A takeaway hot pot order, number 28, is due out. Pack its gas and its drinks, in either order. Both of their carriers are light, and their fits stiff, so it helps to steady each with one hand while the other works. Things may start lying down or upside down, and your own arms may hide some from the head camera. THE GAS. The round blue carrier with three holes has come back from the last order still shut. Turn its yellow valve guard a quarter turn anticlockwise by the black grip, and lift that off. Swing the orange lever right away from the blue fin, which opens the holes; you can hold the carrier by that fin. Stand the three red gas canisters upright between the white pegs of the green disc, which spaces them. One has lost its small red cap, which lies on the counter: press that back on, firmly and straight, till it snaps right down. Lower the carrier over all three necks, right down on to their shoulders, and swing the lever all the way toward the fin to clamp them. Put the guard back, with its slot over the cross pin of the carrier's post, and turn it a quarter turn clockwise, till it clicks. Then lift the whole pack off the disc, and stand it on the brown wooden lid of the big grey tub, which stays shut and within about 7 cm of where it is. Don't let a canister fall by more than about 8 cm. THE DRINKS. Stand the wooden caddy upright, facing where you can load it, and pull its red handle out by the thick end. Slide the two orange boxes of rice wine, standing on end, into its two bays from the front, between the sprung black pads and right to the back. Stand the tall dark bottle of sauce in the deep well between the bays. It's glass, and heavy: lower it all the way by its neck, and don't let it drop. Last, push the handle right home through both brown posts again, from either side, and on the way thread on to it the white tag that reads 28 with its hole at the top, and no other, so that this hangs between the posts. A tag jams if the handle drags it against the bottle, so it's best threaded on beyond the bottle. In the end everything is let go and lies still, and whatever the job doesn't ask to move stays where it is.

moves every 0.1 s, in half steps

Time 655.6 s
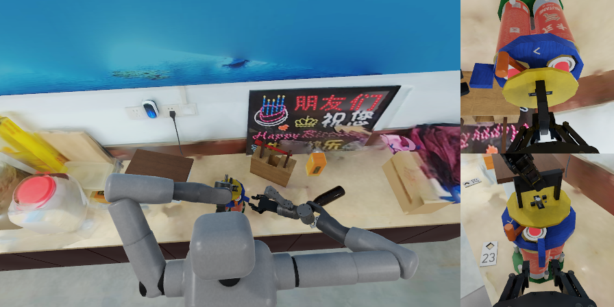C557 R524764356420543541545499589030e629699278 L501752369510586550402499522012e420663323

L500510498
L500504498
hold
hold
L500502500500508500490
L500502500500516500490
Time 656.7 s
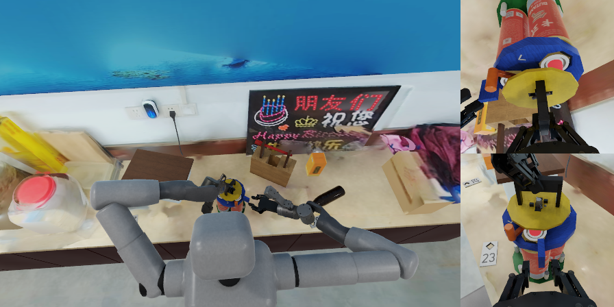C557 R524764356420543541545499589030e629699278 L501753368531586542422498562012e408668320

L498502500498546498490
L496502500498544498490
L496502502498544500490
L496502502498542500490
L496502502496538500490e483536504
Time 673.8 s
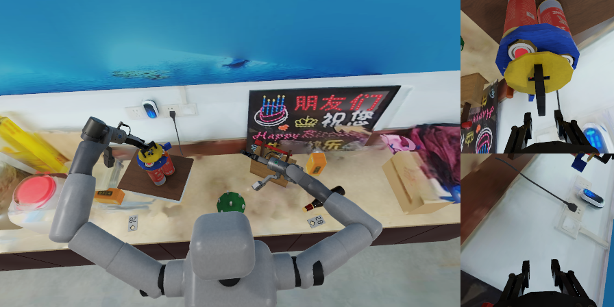C557 R516736408419519555456418464030e619712308 L408714404533586538424500565033e388670300

R494458524542476464500
R506464521540476460500
R517470516538474457500
R537476516534474457500
R553486513531476455500e495478512
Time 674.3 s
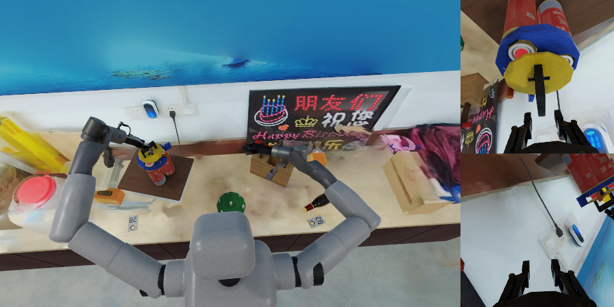C557 R521730411417535543445457428030e617706313 L408714404533586538424500565033e388670300

R575496511525478450500e497476506
R590502509519478452500
R604508510513482453500
R614520507507486452500
R606520506502488458500
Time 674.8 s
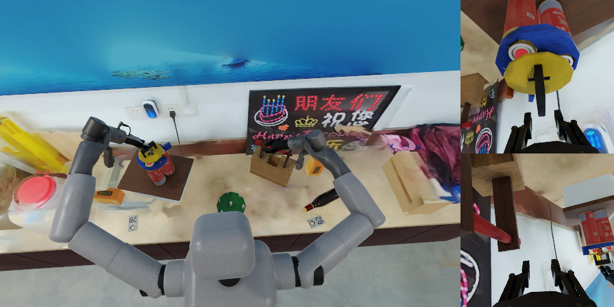C557 R543734411430563535449490415030e616700314 L408714404533586538424500565033e388670300

R596520505497490466500
R574518505499494474500
R558514506498496478500
R538510502497496486500
R524504502499498492500
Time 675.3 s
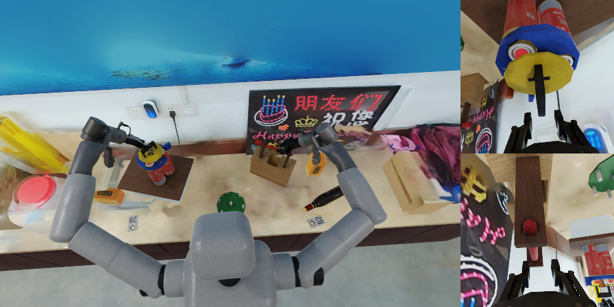C557 R562739412445578529453500412030e615694316 L408714404533586538424500565033e388670300

R512504501
Re498488500
Re500488500
hold
hold
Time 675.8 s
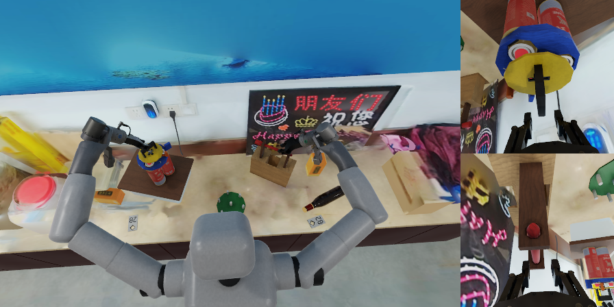C557 R563739412446579529453500412030e615693315 L408714404533586538424500565033e388670300

hold
hold
R497510508
R495520514
R487532515
R479538512
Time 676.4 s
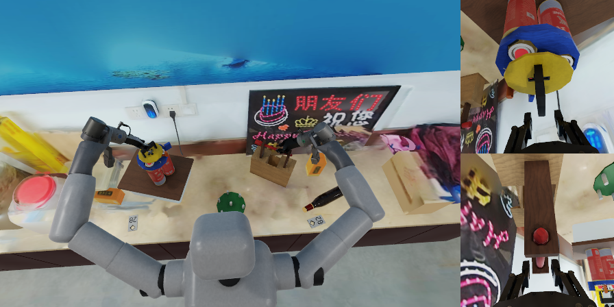C557 R561743415446579529453501412030e614693318 L408714404533586538424500565033e388670300

R479534508
R485526505e493496507
R494514503e496492504
R502506500
hold
